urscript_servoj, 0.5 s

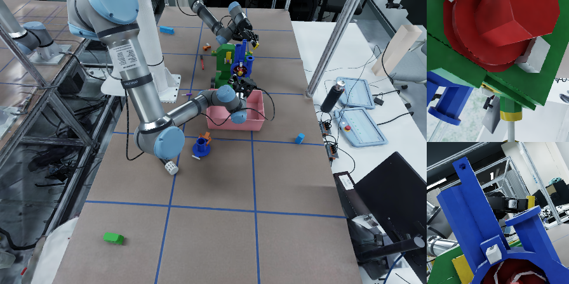R joints 43 -67 91 -152 244 237, 512 -120 221, 3 100 1, 90 -2 -44, 46. L joints -44 -126 -74 -187 -102 128, 597 67 293, 42 -87 -25, 76 49 -43, 15. Camera 420 -1132 1012, -3 57 -82, 100 5 0
servoj([0.7458, -1.1681, 1.5840, -2.6466, 4.2523, 4.1440]) # right
rq_move(122) # right
servoj([-0.7611, -2.1925, -1.2967, -3.2706, -1.7840, 2.2262]) # left
rq_move(211) # left

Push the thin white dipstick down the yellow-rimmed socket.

rq_move(125) # right
servoj([-0.7447, -2.1851, -1.2887, -3.2835, -1.7704, 2.2336]) # left
rq_move(255) # left
